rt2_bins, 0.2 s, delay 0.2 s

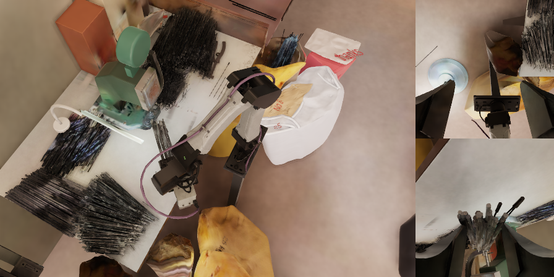R 187 -116 80, 35 -5 -94, 65 73 20, 46. L 272 356 321, 47 0 -88, 0 -100 0, 87. Camera -101 194 1121, 19 -39 -90, -89 -45 0

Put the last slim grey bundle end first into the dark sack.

0 126 107 133 135 122 108 255 128 128 128 128 128 128 0
